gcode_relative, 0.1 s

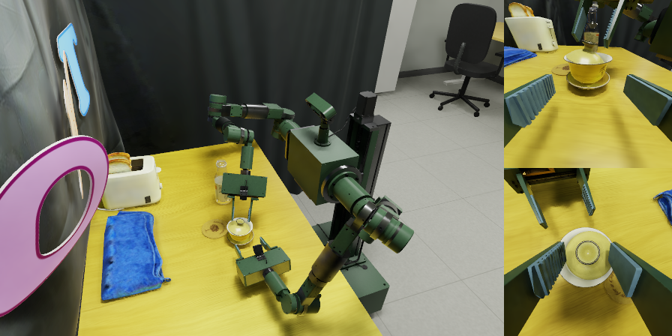R 483 170 99, 29 51 -81, 93 -35 11, 51. L 485 263 51, 4 -98 -19, -100 -5 2, 86. Base. Head 0 32. Camera 754 1026 922, -28 -78 -56, -94 34 0

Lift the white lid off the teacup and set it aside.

T1 G91 G1 X0.8 Y1.5 Z-2.0 A0.0 B0.0 C0.0 S45.1
T2 G91 G1 X0.0 Y0.0 Z0.0 A0.0 B0.0 C0.0 S85.9
